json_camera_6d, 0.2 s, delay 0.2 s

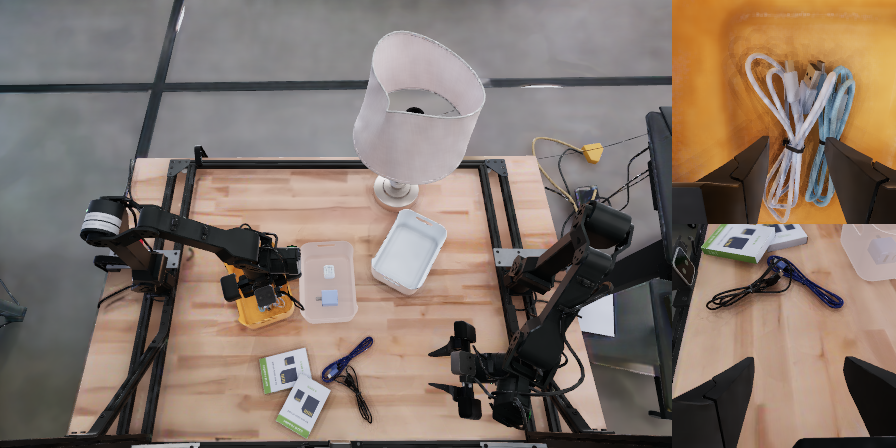R 212 315 882, -76 24 60, 8 -89 45, 55. L -174 160 1034, 4 47 88, -94 32 -13, 34. Camera 1036, 0 -43 -90
{"right": {"position": [0.212, 0.315, 0.882], "rotation": [-0.641, -0.391, -0.661, 0.078, -0.889, 0.450], "gripper": 0.055}, "left": {"position": [-0.174, 0.160, 1.034], "rotation": [0.341, 0.822, -0.456, -0.939, 0.319, -0.126], "gripper": 0.034}}

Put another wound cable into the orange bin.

{"right": {"position": [0.212, 0.315, 0.882], "rotation": [-0.642, -0.390, -0.661, 0.077, -0.890, 0.450], "gripper": 0.056}, "left": {"position": [-0.146, 0.157, 0.952], "rotation": [0.360, 0.796, -0.487, -0.930, 0.347, -0.121], "gripper": 0.046}}
